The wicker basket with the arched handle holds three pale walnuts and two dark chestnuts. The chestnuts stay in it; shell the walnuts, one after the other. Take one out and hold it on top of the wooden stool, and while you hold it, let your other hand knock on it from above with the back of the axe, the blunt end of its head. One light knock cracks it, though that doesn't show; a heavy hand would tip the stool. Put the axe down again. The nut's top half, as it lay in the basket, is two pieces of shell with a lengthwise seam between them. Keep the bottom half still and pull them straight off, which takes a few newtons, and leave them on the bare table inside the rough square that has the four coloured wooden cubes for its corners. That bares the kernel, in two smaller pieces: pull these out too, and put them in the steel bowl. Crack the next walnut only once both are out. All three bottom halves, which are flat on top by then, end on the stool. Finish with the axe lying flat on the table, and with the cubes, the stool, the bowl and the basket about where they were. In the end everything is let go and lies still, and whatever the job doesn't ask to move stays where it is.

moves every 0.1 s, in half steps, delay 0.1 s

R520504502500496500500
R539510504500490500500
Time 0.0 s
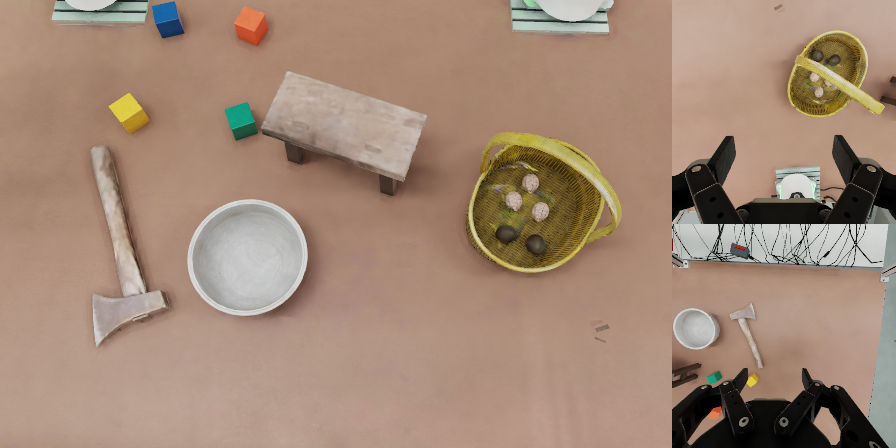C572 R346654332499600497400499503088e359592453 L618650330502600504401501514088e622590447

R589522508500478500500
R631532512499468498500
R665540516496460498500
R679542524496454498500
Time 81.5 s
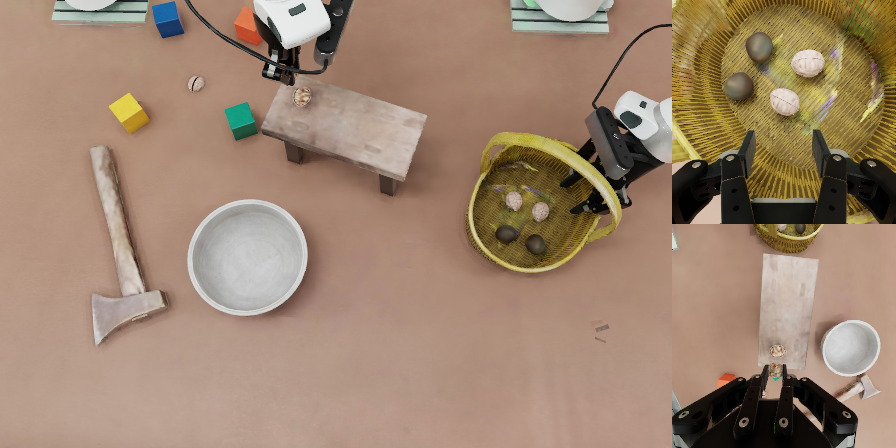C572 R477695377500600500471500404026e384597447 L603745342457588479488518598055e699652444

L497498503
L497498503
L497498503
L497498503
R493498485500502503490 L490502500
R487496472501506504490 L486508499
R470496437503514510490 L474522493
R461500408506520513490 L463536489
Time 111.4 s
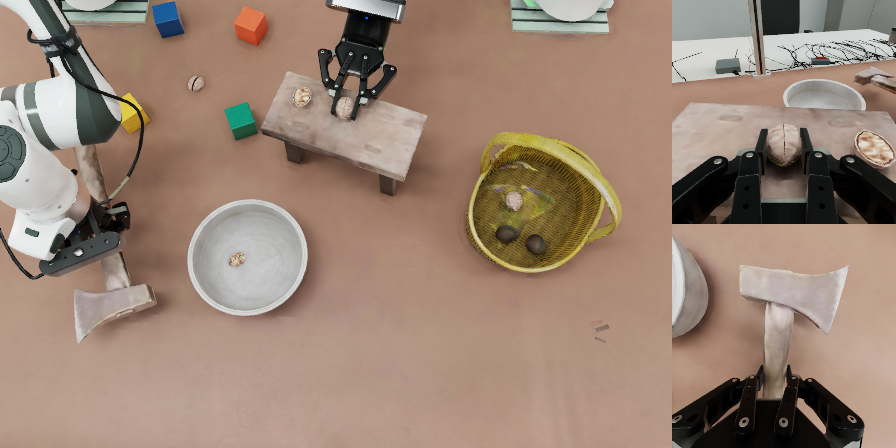C572 R392747324499600498409498459039e371612420 L498709367473529408404501529032e582599464

R503570513506502501490 L503504503
R500550516507504502490 L503504503
R500538516507504502490 L503504503
R499532518507504502490 L503504503
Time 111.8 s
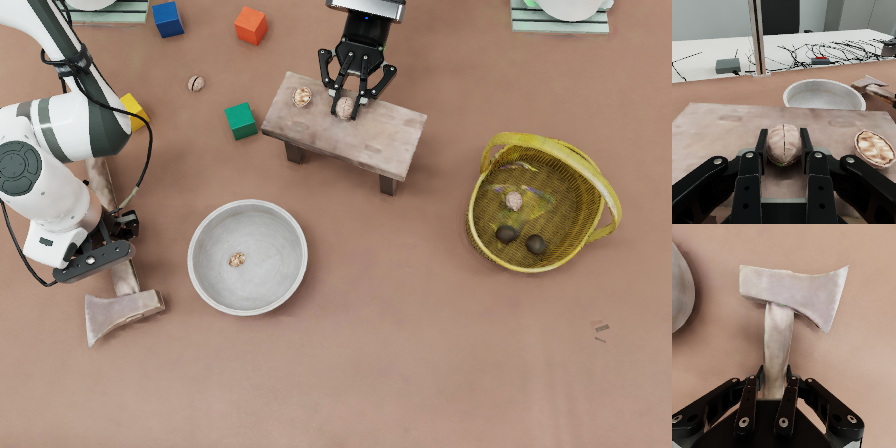C572 R393754324499600499409498459039e372616416 L498709367473529408404501529032e582599464

R498530520507504502490 L503504503
R498530523507504502490 L503504503
R498532523507504502490 L503504503
R498532523507504502490 L503504503
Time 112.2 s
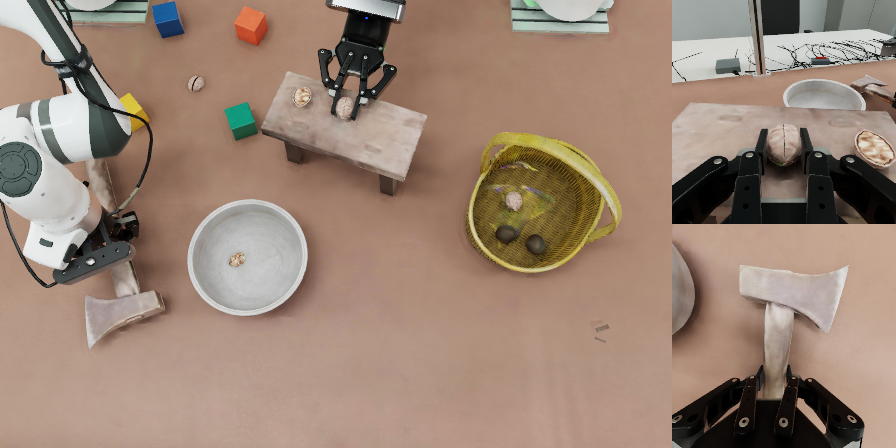C572 R393754323499600498409498459039e372616416 L498709367473529408404501529032e582599464

R498530523507504502490 L503504503
R498522517504502502490 L503504503
R499510511 L503504503
R499500506 L503504503
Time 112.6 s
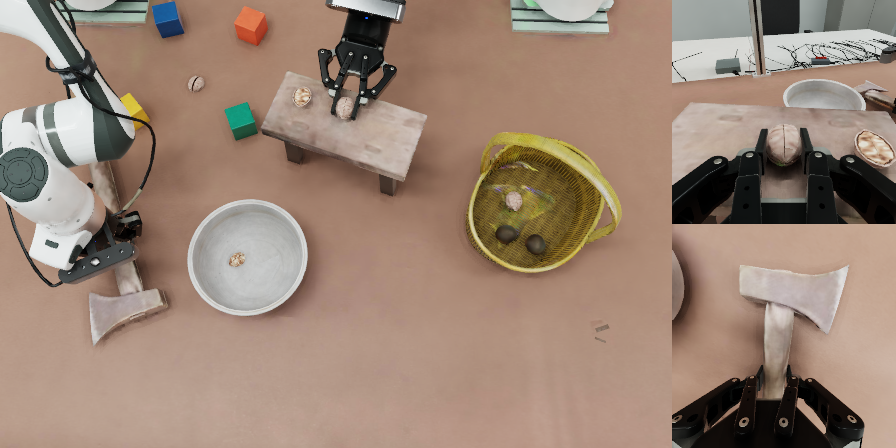C572 R392758326499600501409499459039e372617415 L498709367473529408404501529032e582599464

R501492502 L503504503
R500490500 L503504503
R497490500 L503504503
R497490500 L503504503
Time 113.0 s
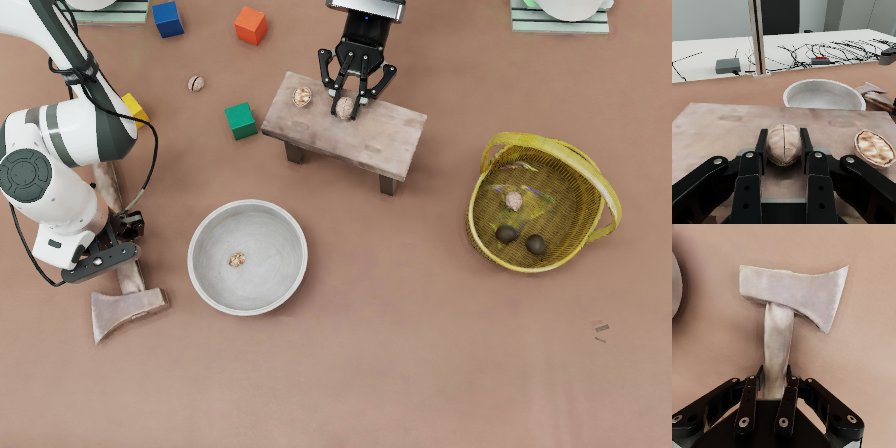C572 R393759326499600501408499460039e373618414 L498709367473529408404501529032e582599464

R494492499 L503504503
R496494501 L503504503
R497496503 L503504503
R498500504 L503504503
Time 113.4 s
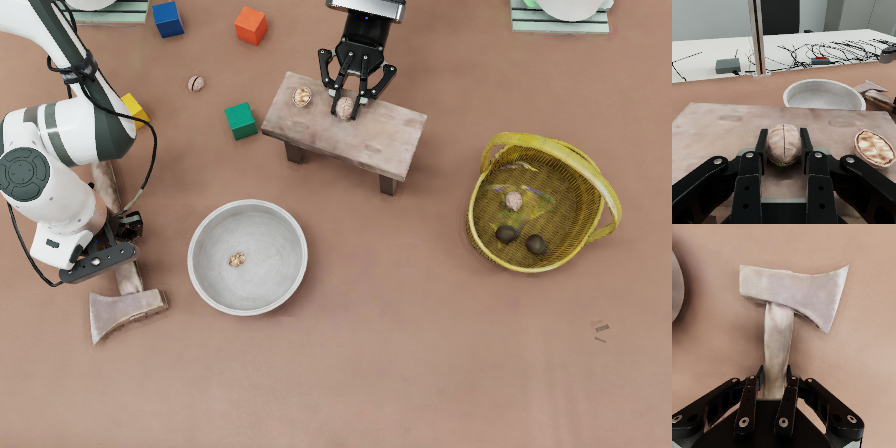C572 R393758325498600501408499460039e373617415 L498709367473529408404501529032e582599464

R498502507 L503504503
R498502507 L503504503
R498502507 L503504503
R498500504 L503504503
L503504503
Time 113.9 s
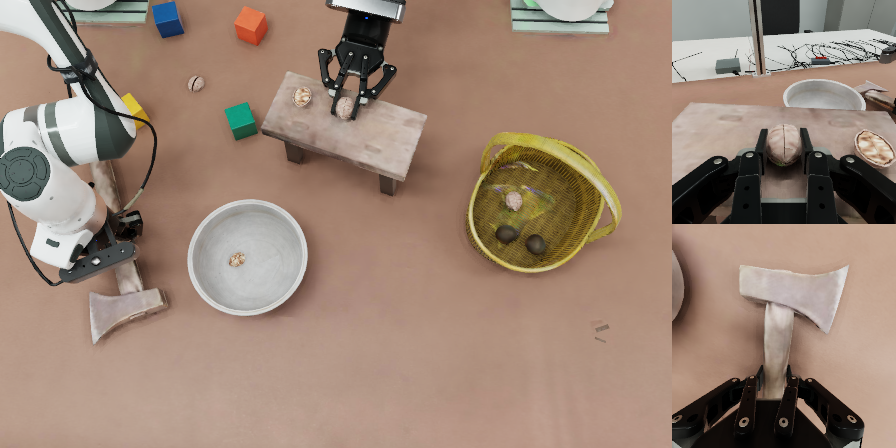C572 R393758326498600501408499460039e373617415 L498709367473529408404501529032e582599464

L503504503
L503504503
L503504503
L503504503
L503504503
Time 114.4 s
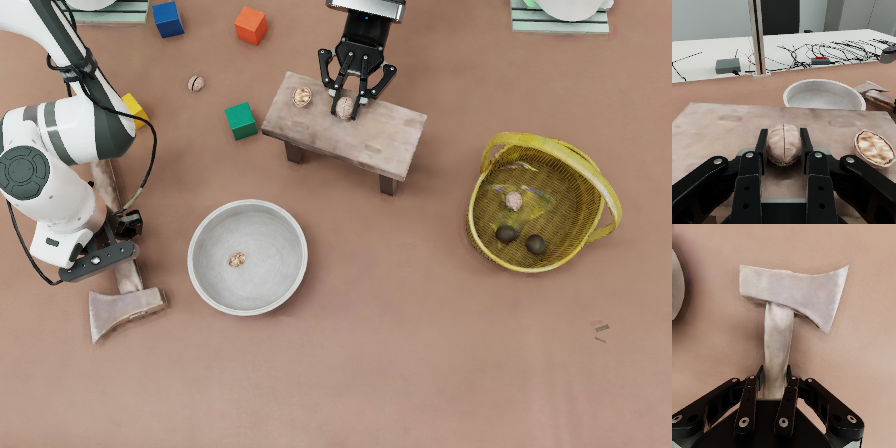C572 R392758326498600501408499460039e373617415 L498709367473529408404501529032e582599464

L503504503
L503504503
R500504500 L503504503
R500506500 L503504503
R500510500 L503504503
R499514498 L503504503
R500516497 L503504503
R499516496 L503504503
R501514494500500500532 L503504503
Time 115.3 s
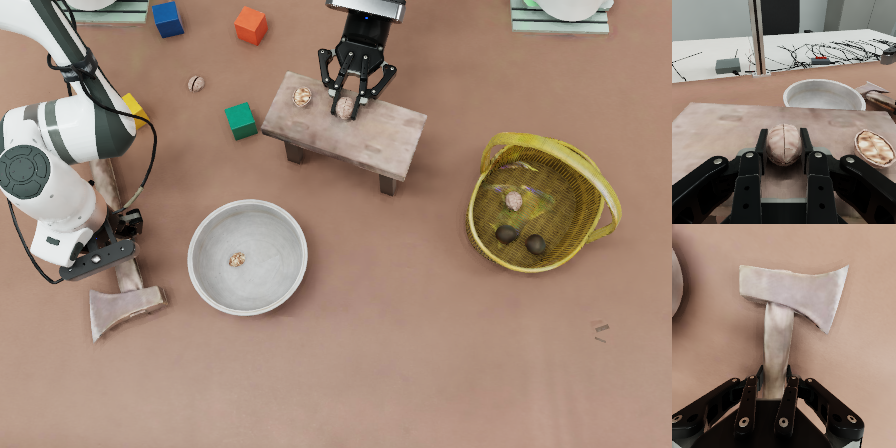C572 R392758327498600501408499460039e373617415 L498709367473529408404501529032e582599464

R502514493500500500532 L503504503
R501514492500500500532 L503504503
R501516494500500500522 L503504503
R500522500503500500509 L503504503
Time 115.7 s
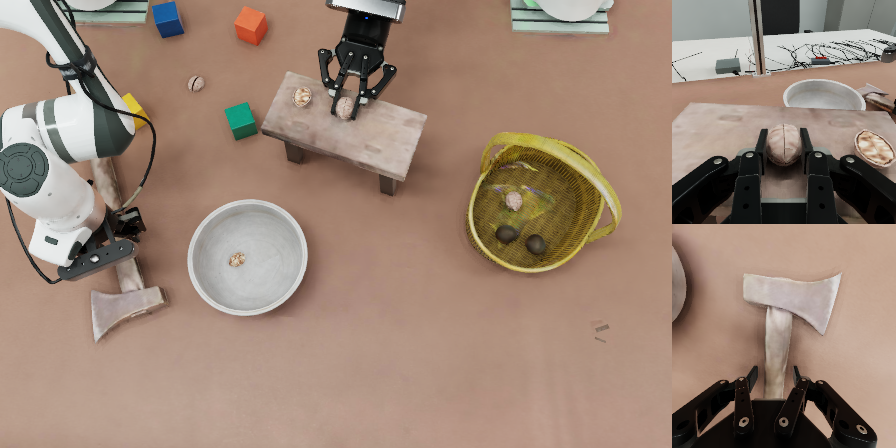C572 R392757326498600500408499460066e373616415 L498709367473529408404501529032e582599464

R500528503 L503504503
R500528503 L503504503
R500524500 L503504503
R500518497 L503504503
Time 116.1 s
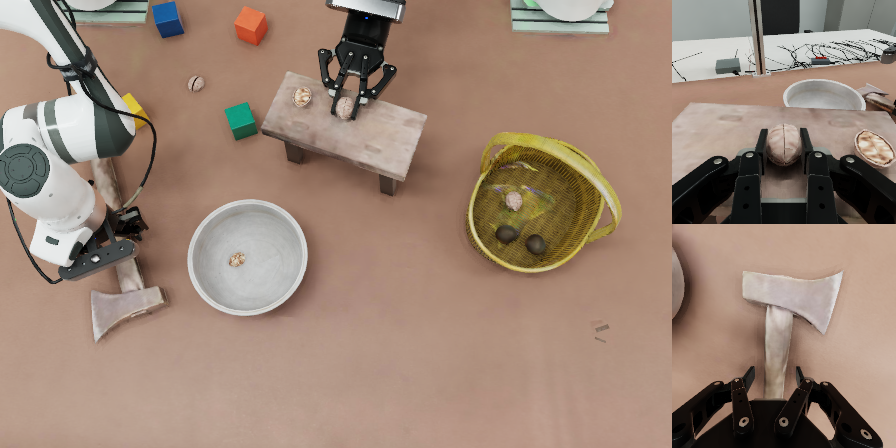C572 R392758327498600501408499460070e373617415 L498709367473529408404501529032e582599464

R501508492 L503504503
R501500489 L503504503
R502496490 L503504503
R501496494 L503504503
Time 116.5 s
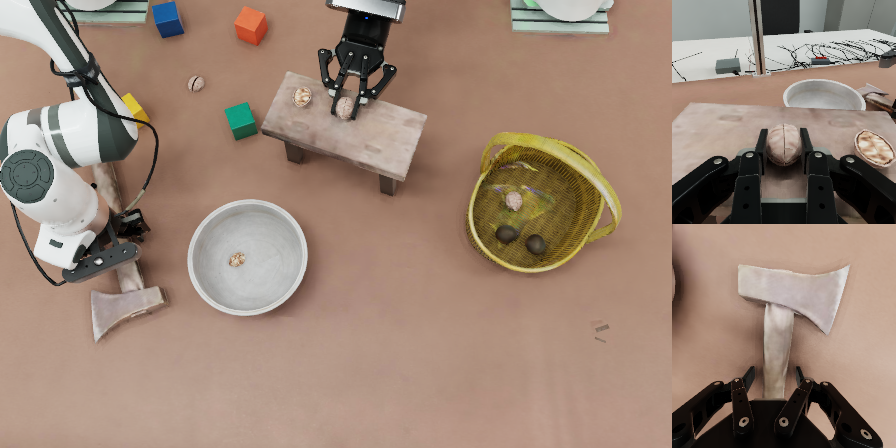C572 R392761326498600502408499460070e373618414 L498709367473529408404501529032e582599464

L503504503
R500488503 L503504503
R500478503 L503504503
R504448505 L503504503
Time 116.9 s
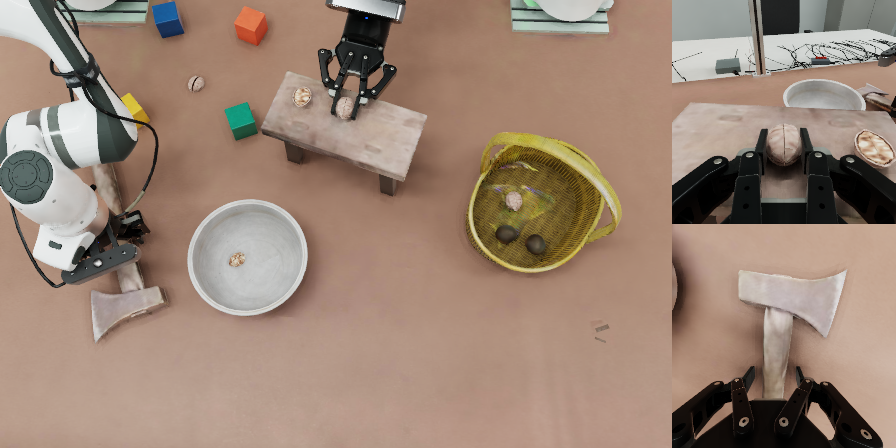C572 R392760325498600501408499460070e373618414 L498709367473529408404501529032e582599464

R506420508 L503504503
R525388518501498502479 L503504503
R547364529501496502479 L503504503
R582354541501492504481 L503504503
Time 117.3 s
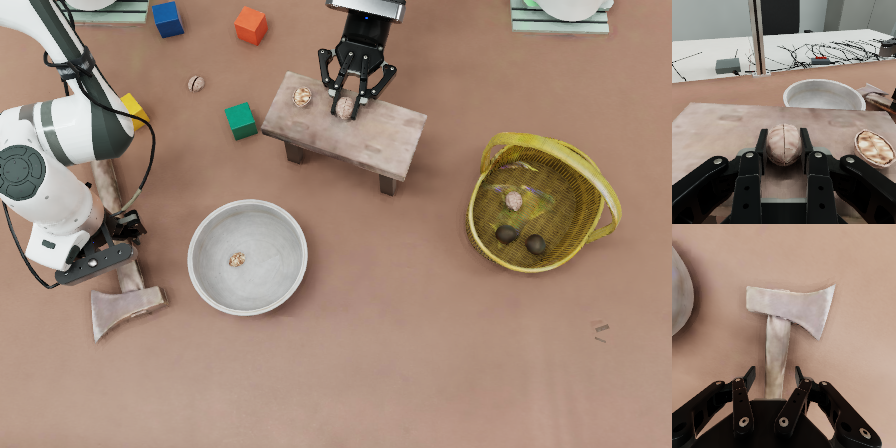C572 R394752323498600500409498459060e373615417 L498709367473529408404501529032e582599464

R608354551501492504500 L503504503
R626360557499490506500 L503504503
R629366558498490507500 L503504503
R628370553499490508500 L503504503
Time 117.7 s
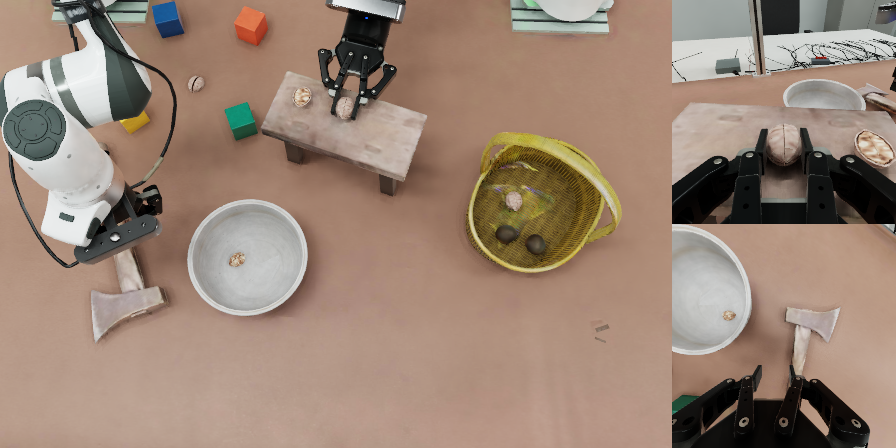C572 R411731327497600498411497455049e377607426 L498709367473529408404501529032e582599464

R624372549499490508500 L503504503
R626378547499488508500 L503504503
R627384546498486507500 L503504503
R636404550498478504500 L503504503
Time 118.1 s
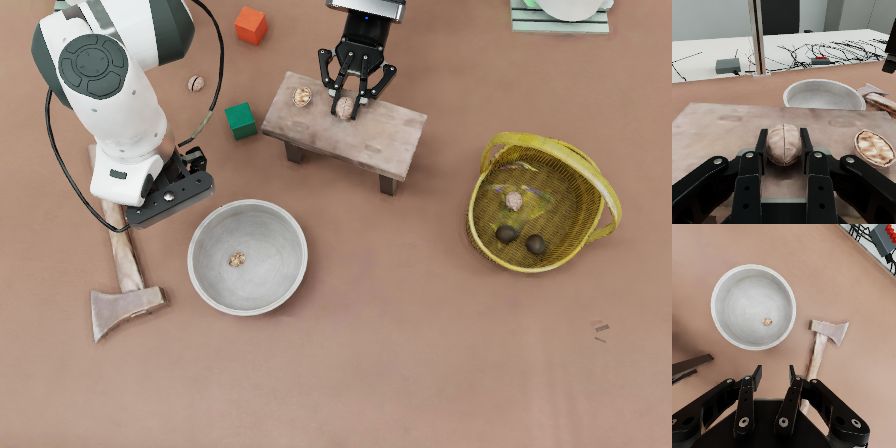C572 R432713334495600496415494448049e381603434 L498709367473529408404501529032e582599464

R641420553498470501500 L503504503
R649444560502460499500 L503504503
R654460563502450496500 L503504503
R658472562503444495500 L503504503
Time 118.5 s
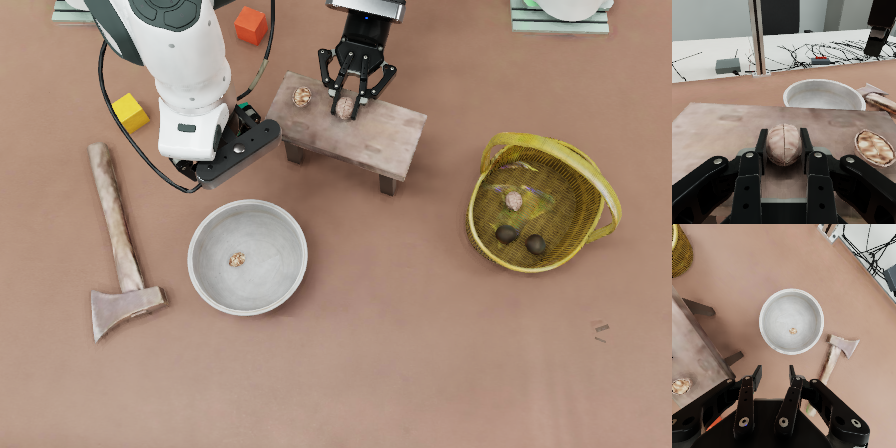C572 R456701342498600494424494436049e385603437 L498709367473529408404501529032e582599464

R661478562503440495500 L503504503
R656478569506440498500 L503504503
R651472578508438501500 L503504503
R628472582509444505500 L503504503
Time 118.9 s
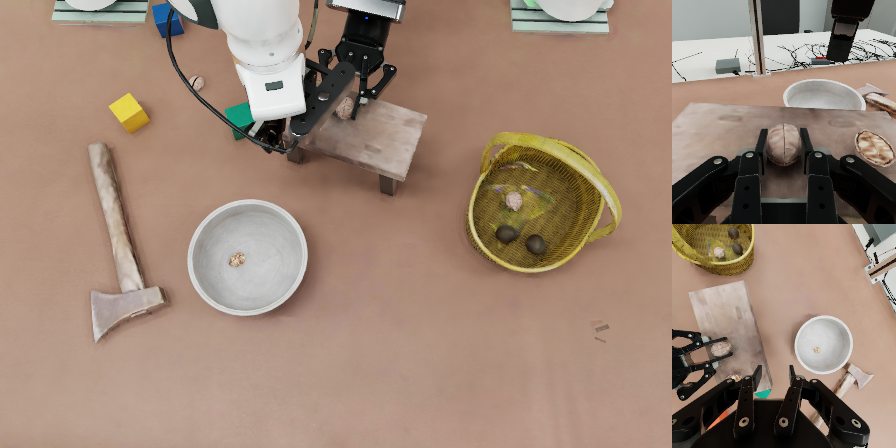C572 R480697353503600495445497416049e392606437 L498709367473529408404501529032e582599464

R610474581509450508500 L503504503
R577490566506462508500 L503504503
R551506554505472506500 L503504503
R527520537504482505500 L503504503
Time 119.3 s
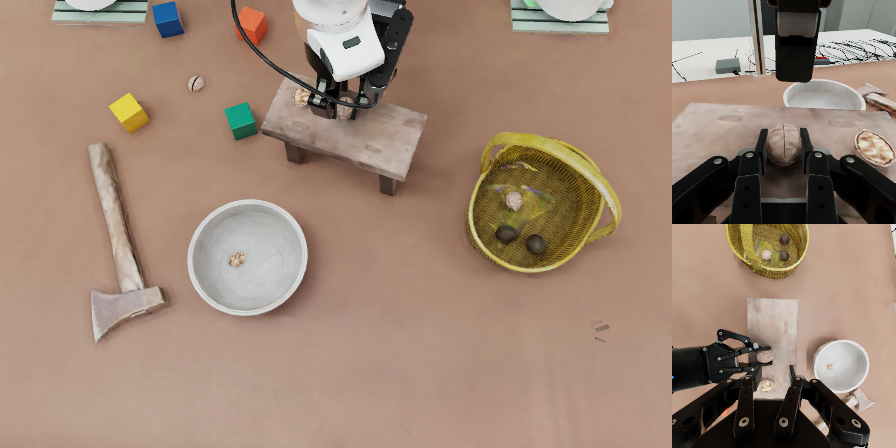C572 R496694365502600498465499406049e399610436 L498709367473529408404501529032e582599464

R510528525504490505500 L503504503
R503524516503492503500 L503504503
R500518513501494502500 L503504503
R500510510 L503504503
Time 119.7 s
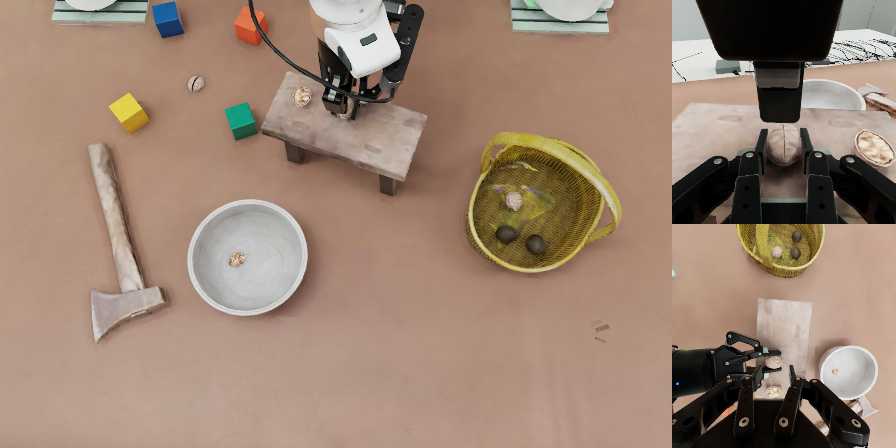C572 R499698369501600500469500405049e401611436 L498709367473529408404501529032e582599464

R500504510 L503504503
R500502510 L503504503
R499500508 L503504503
R499500508 L503504503
R499500508 L503504503
R498502507 L503504503
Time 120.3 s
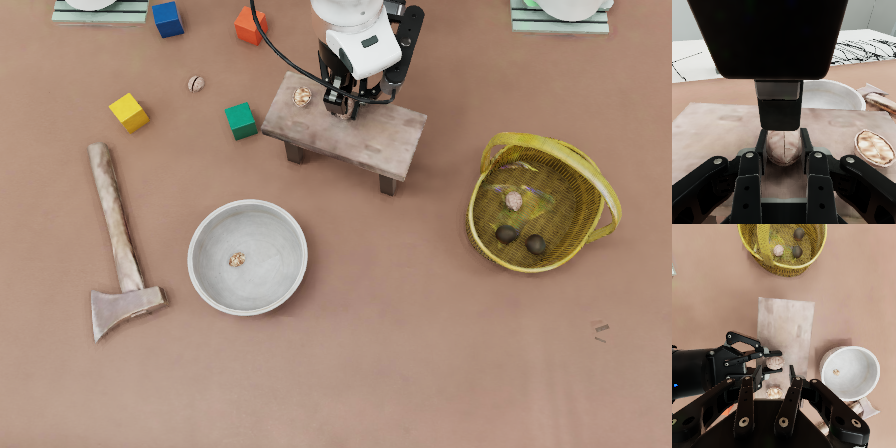C572 R499699369500600501470501405049e401612435 L498709367473529408404501529032e582599464

R497502505 L503504503
R494500502 L503504503
R493498501 L503504503
R494496499 L503504503
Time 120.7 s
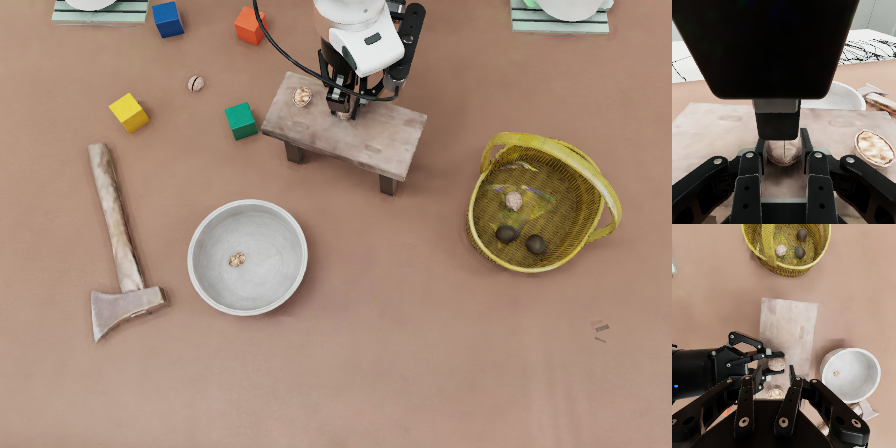C572 R500699370500600500471500404049e401612436 L498709367473529408404501529032e582599464

R494494499 L503504503
R496494501 L503504503
R497496503 L503504503
R498498504 L503504503
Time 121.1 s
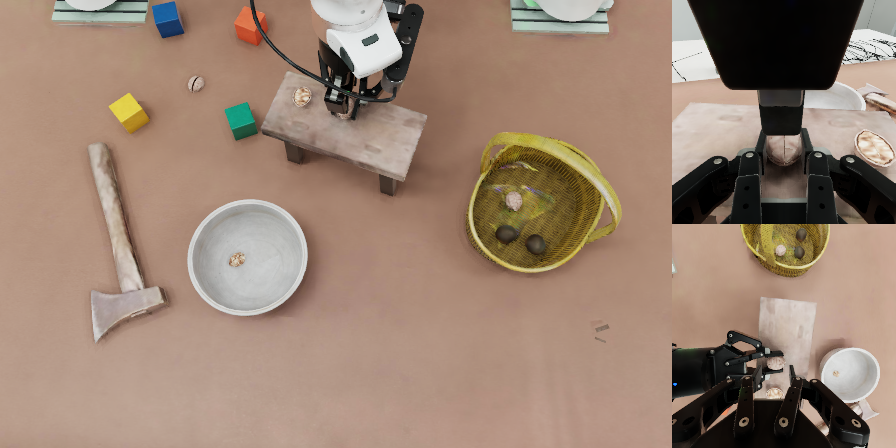C572 R499699370500600500471500404049e401611435 L498709367473529408404501529032e582599464

L503504503
L503504503
L503504503
L503504503
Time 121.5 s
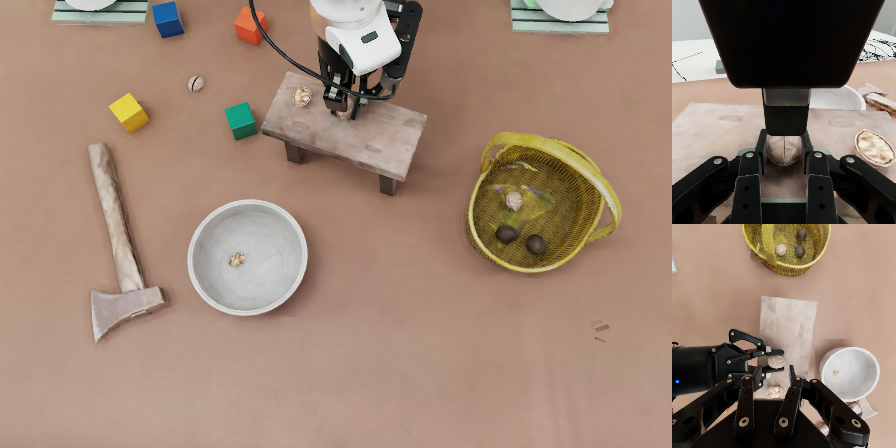C572 R499699370500600500472500404049e400611436 L498709367473529408404501529032e582599464

L503504503
R502504499 L503504503
R502508499 L503504503
R503518500 L503504503
R503526500 L503504503
R503532500 L503504503
R502532499 L503504503
R502530496 L503504503
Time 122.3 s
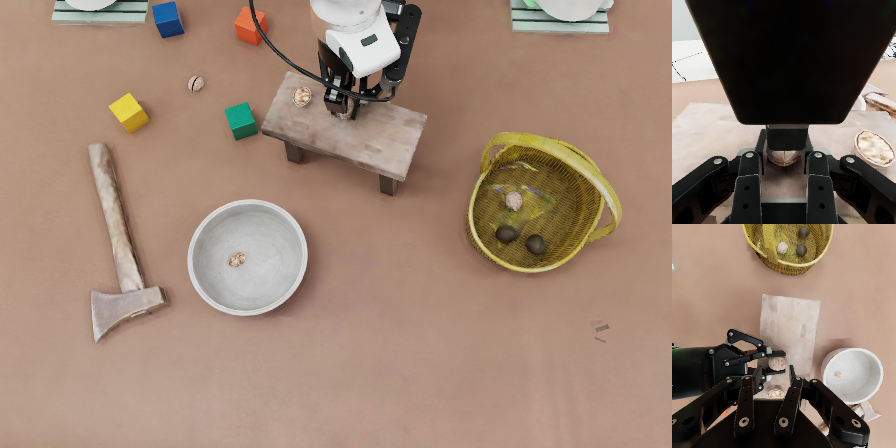C572 R499701371501600500472500404049e400611436 L498709367473529408404501529032e582599464

R502528493 L503504503
R504528492 L503504503
R504526492 L503504503
R505526491 L503504503
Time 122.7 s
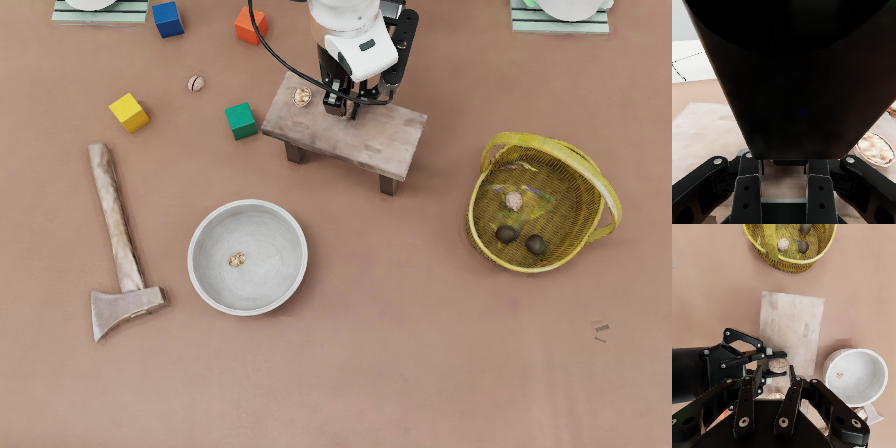C572 R499704372501600500472501404049e400611436 L498709367473529408404501529032e582599464

R505524491 L503504503
R505518491 L503504503
R505516491 L503504503
R505512491 L503504503
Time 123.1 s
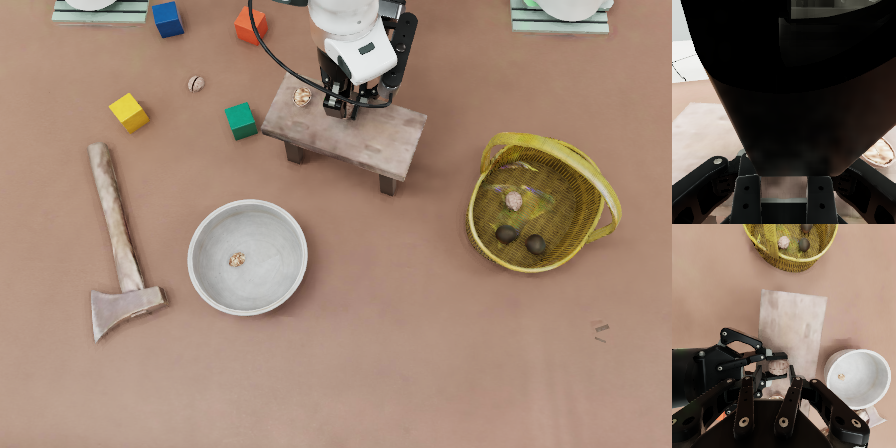C572 R499706372501600500472501404049e400611435 L498709367473529408404501529032e582599464

R505512491 L503504503
R505510491 L503504503
R505510491 L503504503
R505510491 L503504503
R507508492 L503504503
R508502494 L501504502
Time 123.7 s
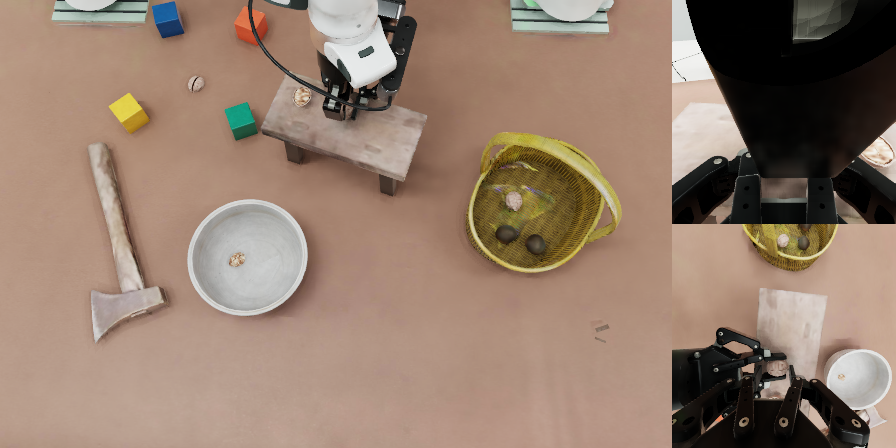C572 R498708371500600500472500404049e400612435 L498709367473529408404501529032e582599464

R509498495 L501504502
R507494497 L503504503
R507494499 L501504502
R504496502 L503504503
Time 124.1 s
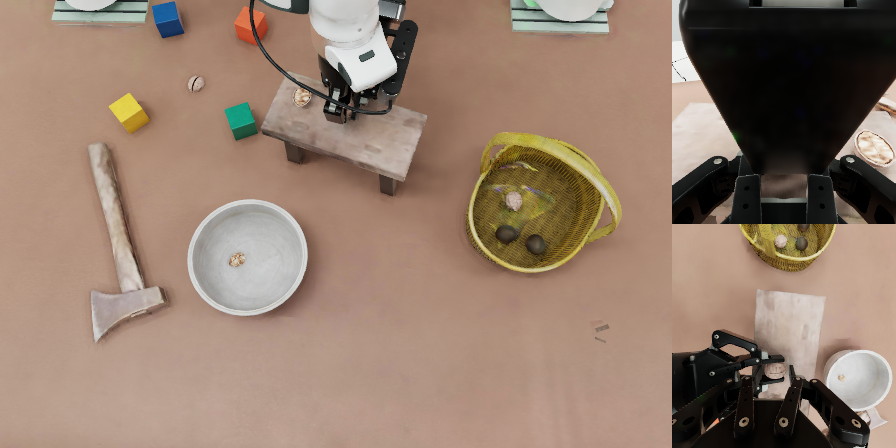C572 R499708370501600500471500404049e401612435 L498709367473529408404501529032e582599464

L501504502
R497500503 L501504502
R494502502 L503504503
R493500501 L503504503
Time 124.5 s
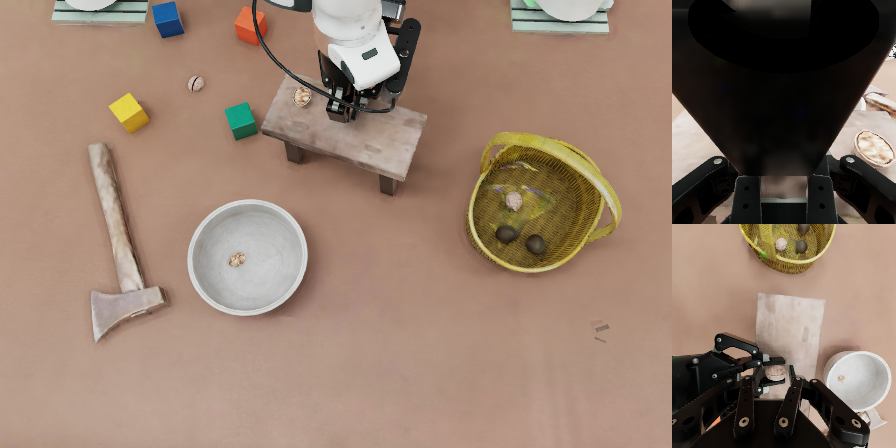C572 R500708370501600500471500404049e401612435 L498709367473529408404501529032e582599464

R494500502 L501504502
R496500501 L501504502
L503504503
L501504502
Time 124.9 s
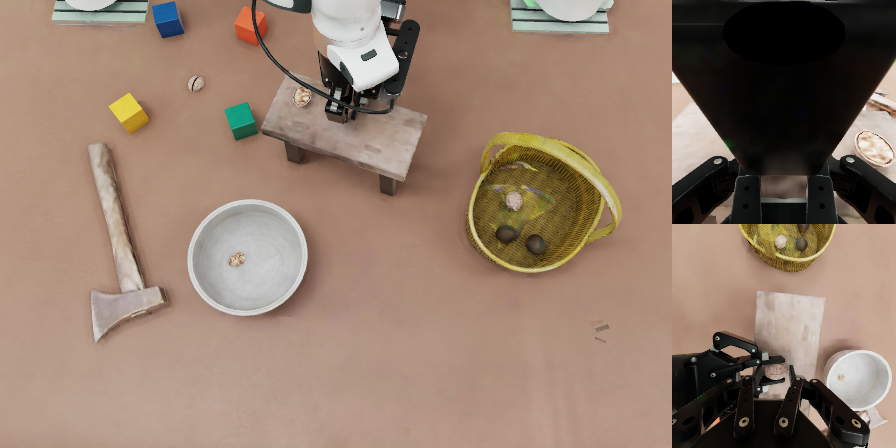C572 R499708370500600500471500404049e401613435 L498709367473529408404501529032e582599464

L503504503
R500498500500500500460 L501504502
R500498500500500500460 L501504502
R500498500500500500460 L501504502
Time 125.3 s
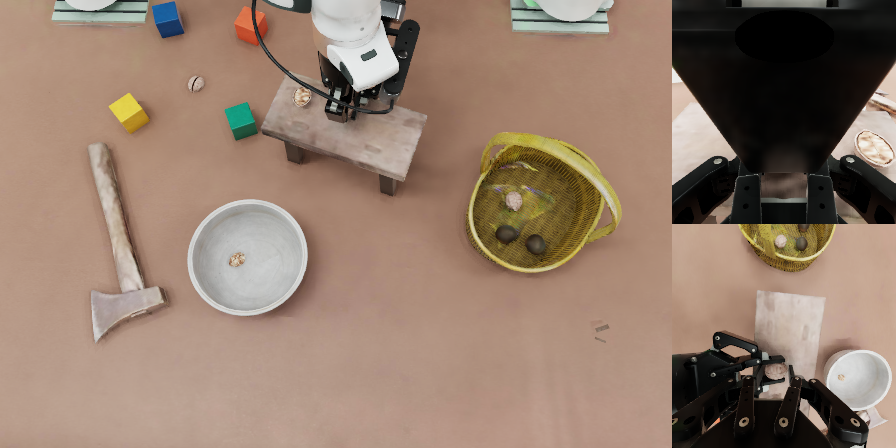C572 R499708370500600500471500404041e401613435 L498709367473529408404501529032e582599464

R500500500500500500466 L501504502
R500500500500500500466 L501504502
R500500500500500500466 L501504502
L501504502
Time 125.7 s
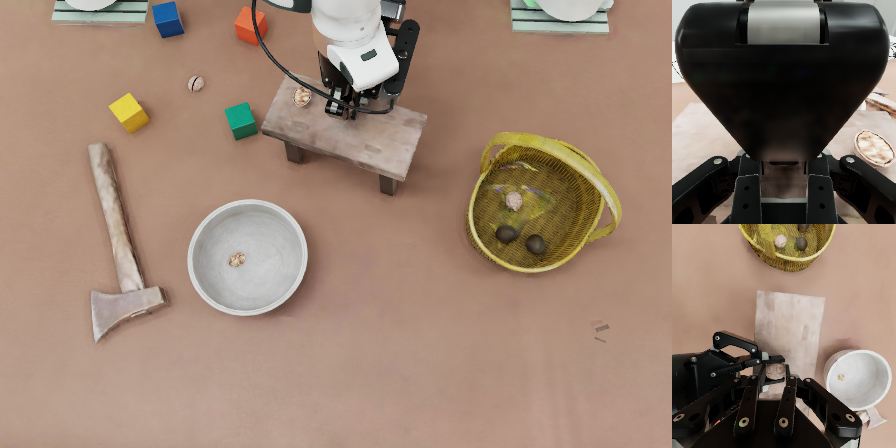C572 R499708370500600500471500404035e401613435 L498709367473529408404501529032e582599464

L501504502
L501504502
L501504502
L501504502
L501504502
L501504502
L501504502
L501504502
L501504502
L501504502
L501504502
R500498500 L501504502
R500496500 L501504502
R500486500 L501504502
R500476500 L501504502
R500458497 L501504502
R499442493 L503504500
R491424486 L503504500
R483420485 L503504500
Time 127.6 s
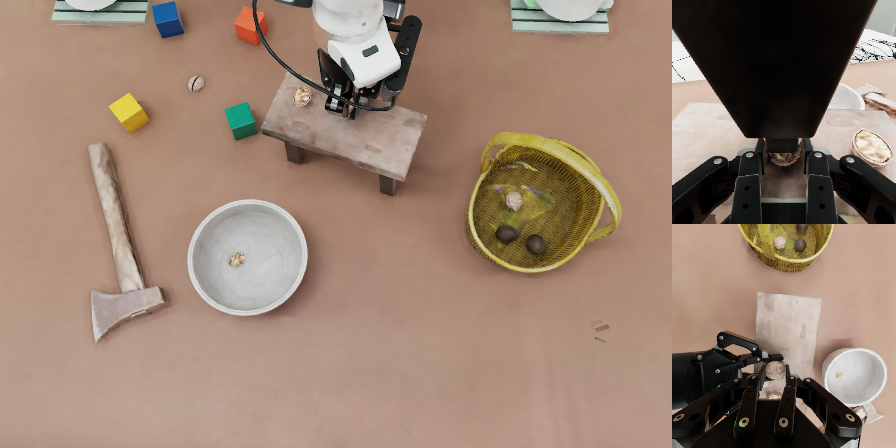C572 R499703370499600500471500404035e401612435 L498709368473529408404501529032e582599464

R454430491 L503504500
R428442497 L503504500
R389464513 L503504500
R359484532 L503504500
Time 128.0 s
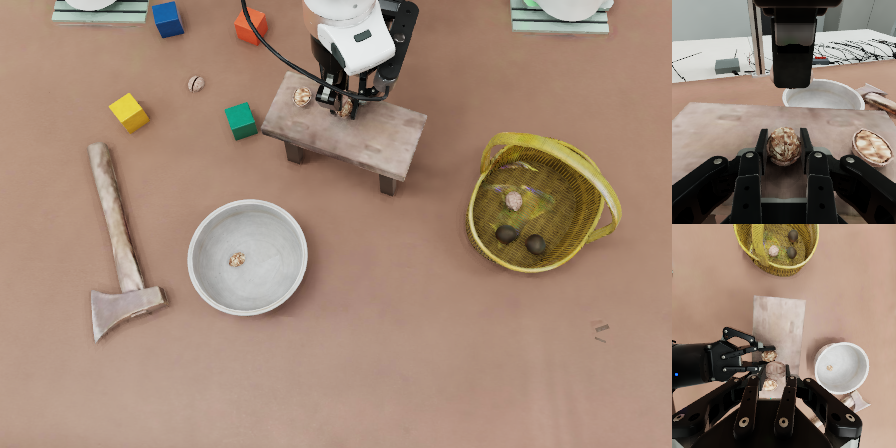C572 R495693366499600498470498405035e398609437 L498709368473529408404501529032e582599464

R332500554505496496490 L503504500
R321506565502496496490 L503504500
R321518578 L503504500
R327528589 L503504500
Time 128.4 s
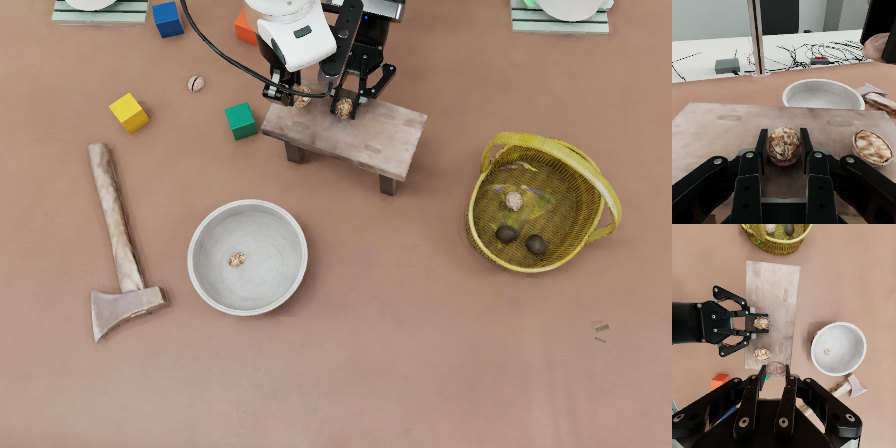C572 R475692369497600500471500404035e387600444 L498709368473529408404501529032e582599464

R348550605499502493490 L503504500
R367568615499504493490 L503504500
R387590630498504491490 L503504500
R402604639498504491490 L503504500
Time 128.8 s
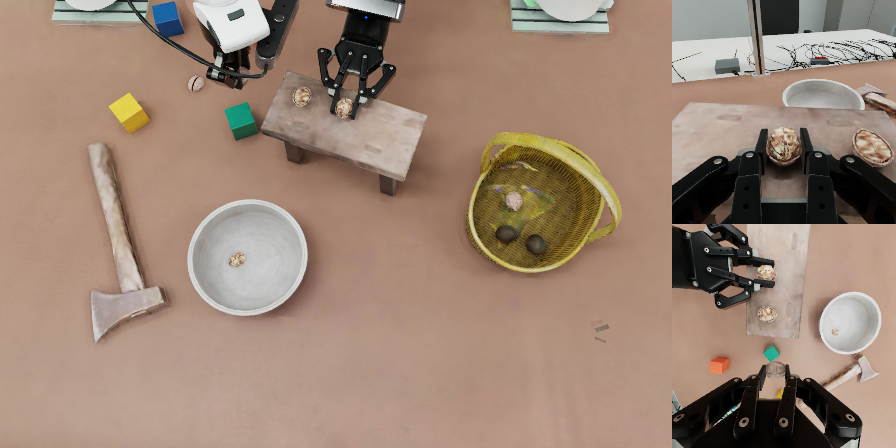C572 R455698381496600501469500405035e376592459 L498709368473529408404501529032e582599464

R410610643498506491490 L503504500
R415610646497506493490 L503504500
R418608646497508493490 L503504500
R418606644495510494490 L503504500
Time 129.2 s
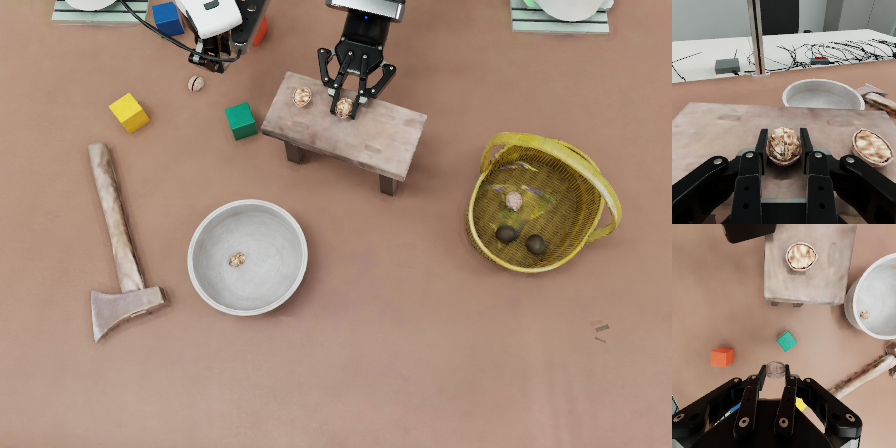C572 R444715399497600502468501405035e371589469 L498709368473529408404501529032e582599464

R419604638494512492490 L503504500
R419604632494512492490 L503504500
R426604612492512493490 L503504500
R433604593493512495490 L503504500
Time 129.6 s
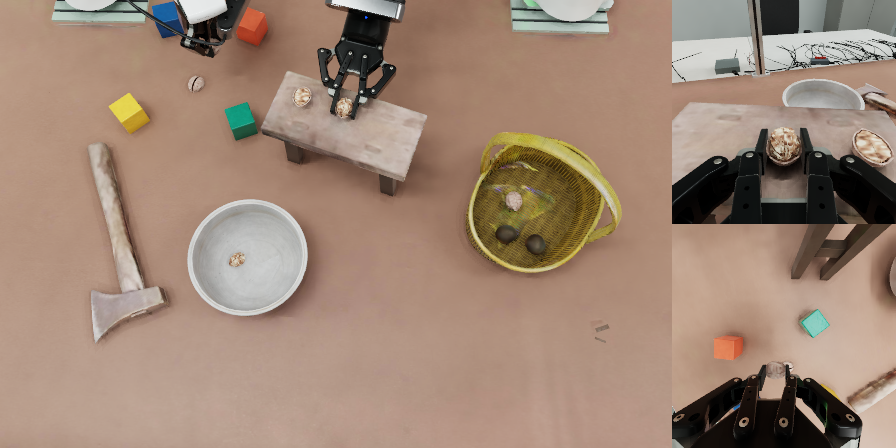C572 R435732419498600503466502406035e369589475 L498709368473529408404501529032e582599464

R449602562493510495490 L503504500
R466606541496510495490 L503504500
R479602522499508496490 L503504500
R485598510500506497490 L503504500
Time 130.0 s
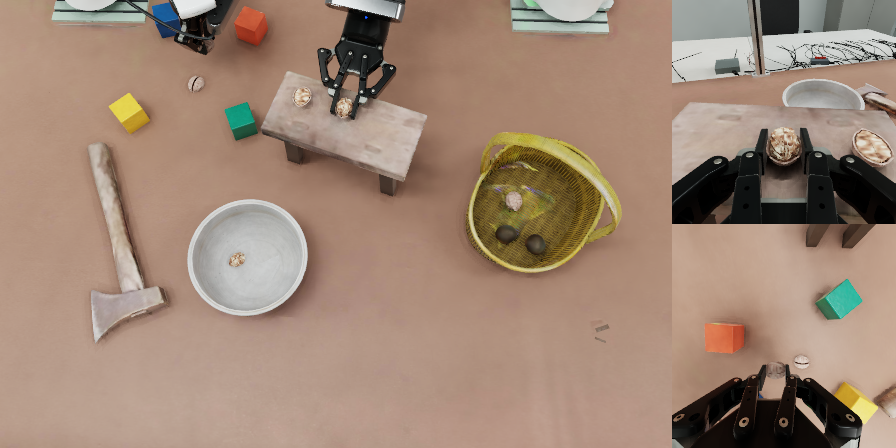C572 R429746429498600499464499407035e372590472 L498709368473529408404501529032e582599464

R491580505503506495490 L503504500
R495562504503506495490 L503504500
R498540501503506495490 L503504500
R502522499501506494490 L503504500
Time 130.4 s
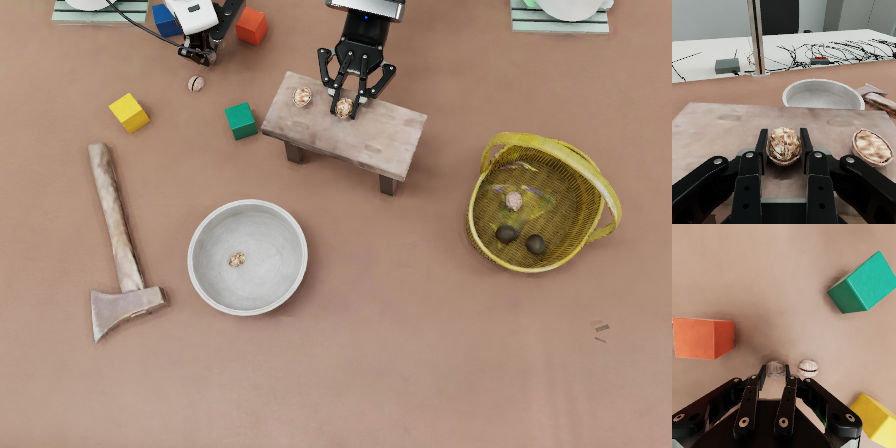C572 R427757430498600500463499407035e379593458 L498709368473529408404501529032e582599464

R501510502499504496490 L503504500
R502502506 L503504500
R501500507 L503504500
R499498508 L503504500
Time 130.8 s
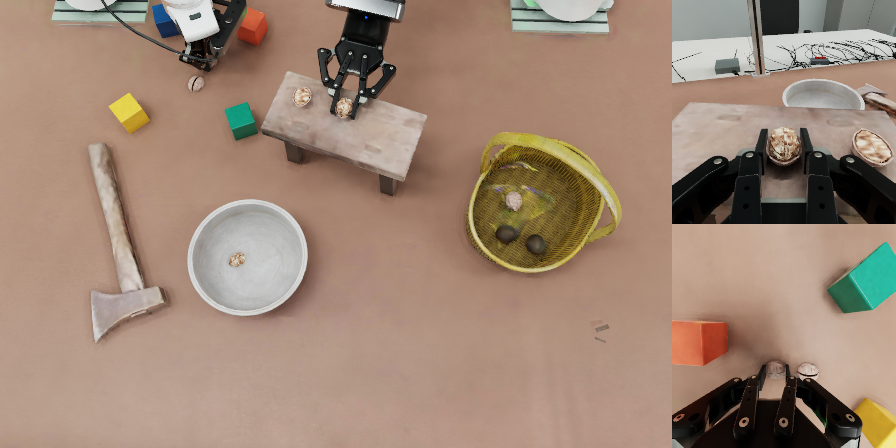C572 R427759429498600500463500407035e381594454 L498709368473529408404501529032e582599464

R498500507 L503504500
R496500508 L503504500
R493500508 L503504500
R492500509 L503504500
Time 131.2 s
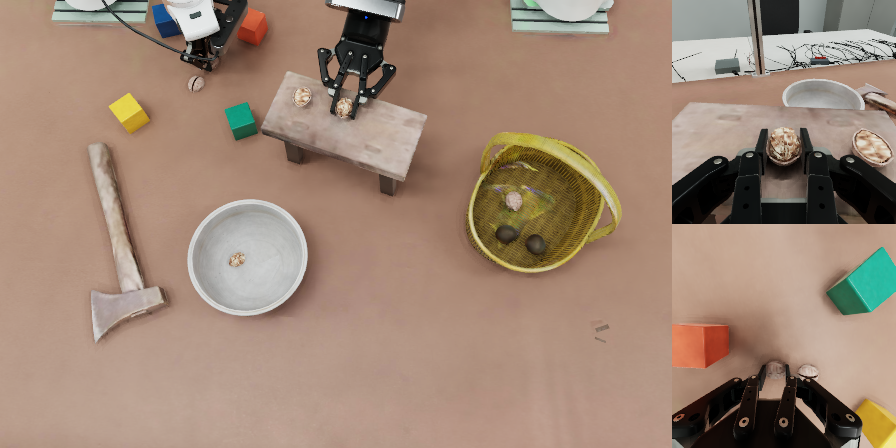C572 R428759429499600500462499408035e381594454 L498709368473529408404501529032e582599464

R492500506 L503504500
R495498504 L503504500
L503504500
R500496497 L503504500
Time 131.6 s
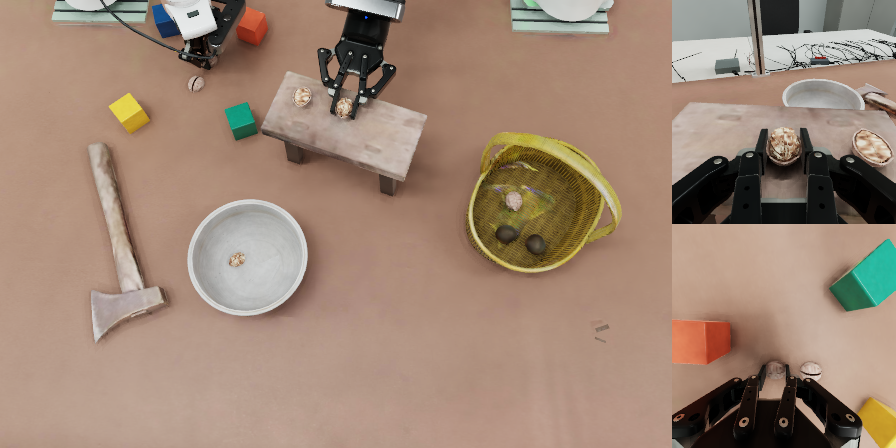C572 R427760430500600500461500408035e381594454 L498709368473529408404501529032e582599464

R500496497 L503504500
R500496497 L503504500
R500496497 L503504500
R500496497 L503504500
R500496497 L503504500
R500496497 L503504500
R500496497 L503504500
L503504500
L503504500
L503504500
L503504500
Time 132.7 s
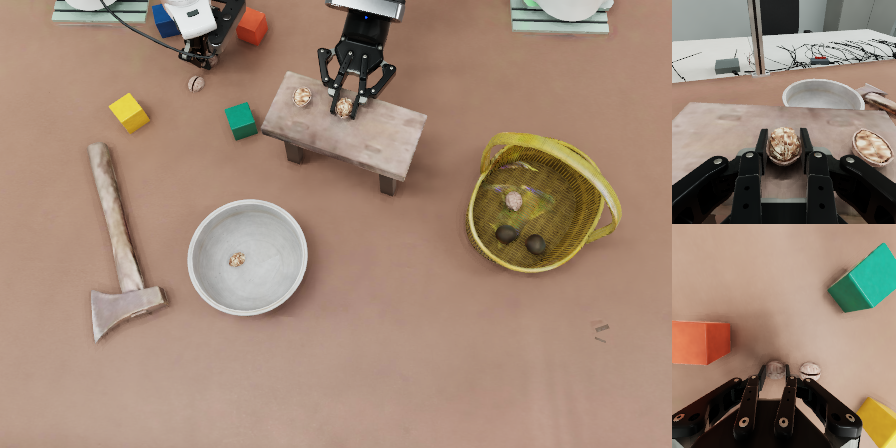C572 R428759430500600500461500408035e381594454 L498709368473529408404501529032e582599464

L503504500
L503504500
R497502503501500502515 L503504500
R497502503501500502515 L503504500
R497502503501500502515 L503504500
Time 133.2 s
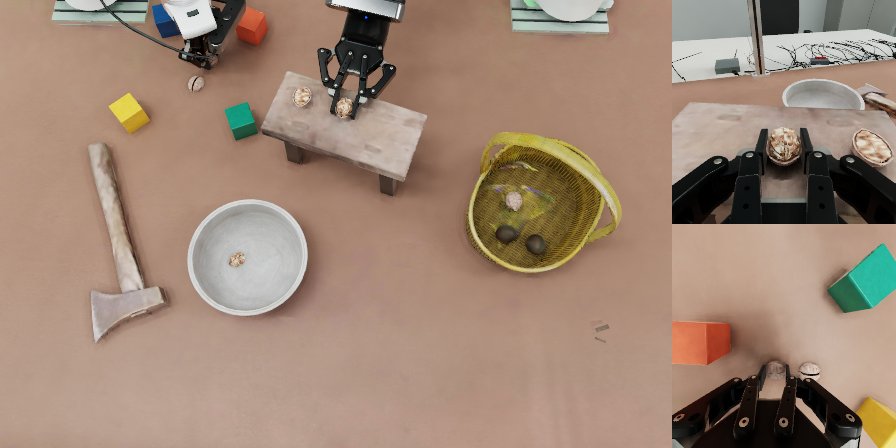C572 R428759430500600500461500408038e381594454 L498709368473529408404501529032e582599464

R498502501501500502507 L503504500
L503504500
L503504500
L503504500
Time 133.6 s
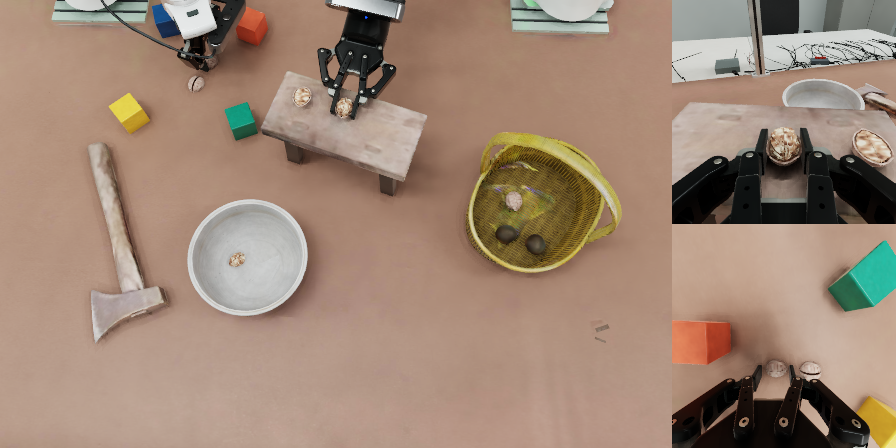C572 R427759430500600500461500408049e381594454 L498709368473529408404501529032e582599464

L503504500
L503504500
L503504500
L503504500
L503504500
L503504500
R502488499 L503504500
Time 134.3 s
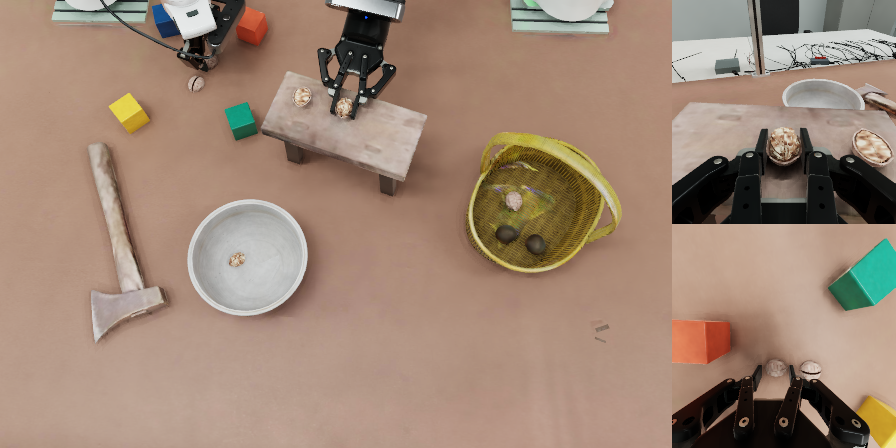C572 R427759430500600500461500408049e381594454 L498709368473529408404501529032e582599464

R502476499 L503504500
R507448487 L503504500
R508422475 L503504500
R520390448494496499500 L503504500
